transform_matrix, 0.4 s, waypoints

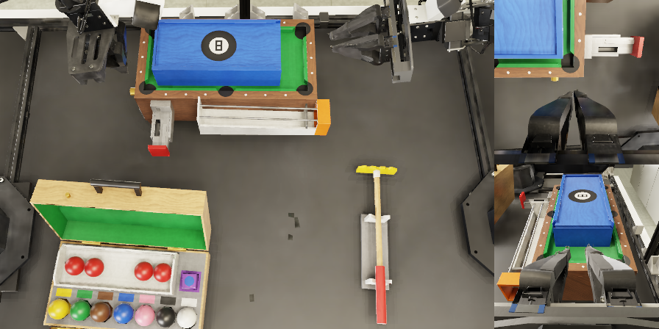R 256 -140 191, 2 98 -21, 100 -2 0, 16. L 212 180 199, -6 -20 -98, -100 1 6, 0. Camera -144 -2 782, 33 0 -95, -1 -100 -1
right matrix: 0.001 1.000 0.015 0.256 0.207 -0.015 0.978 -0.140 0.978 0.003 -0.207 0.191; gripper: 0.016
left matrix: 0.001 -0.998 -0.061 0.212 -0.980 0.011 -0.197 0.180 0.198 0.060 -0.978 0.199; gripper: 0.000

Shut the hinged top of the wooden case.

right matrix: 0.004 1.000 0.020 0.253 0.210 -0.020 0.978 -0.159 0.978 0.001 -0.210 0.199; gripper: 0.017
left matrix: -0.084 -0.971 -0.223 0.099 -0.985 0.115 -0.129 0.213 0.151 0.209 -0.966 0.204
